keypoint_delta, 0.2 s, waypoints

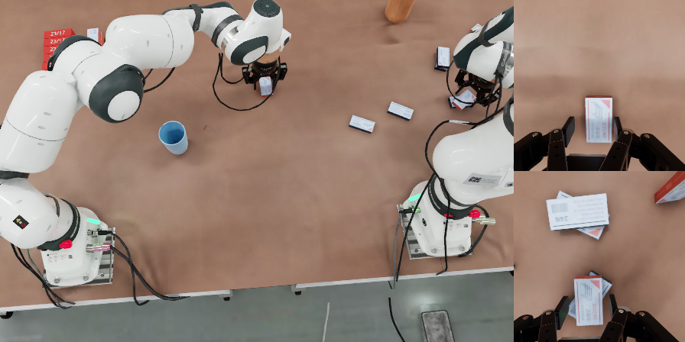R 661 1150 664, 0 100 0, 62 0 -78, 58. L 12 1162 723, -1 100 -2, 99 1 12, 58. Camera 1184, -1 94 34, 100 1 0

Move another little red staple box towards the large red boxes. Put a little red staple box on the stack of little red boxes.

R499506500503500496498500504 L504507501499499504508501504
